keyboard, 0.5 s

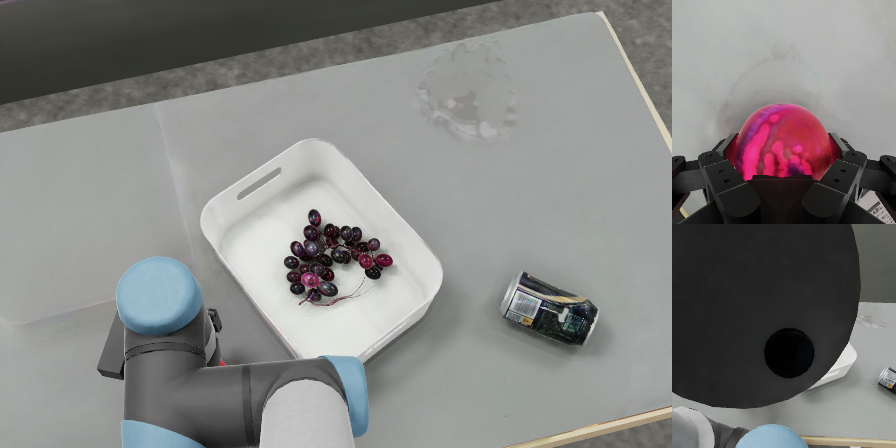R -165 1014 306, 0 100 0, 20 0 98, 75. Camera 1050, 0 89 46, 100 0 0

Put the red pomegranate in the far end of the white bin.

> d9 r77 w27 e7 x40
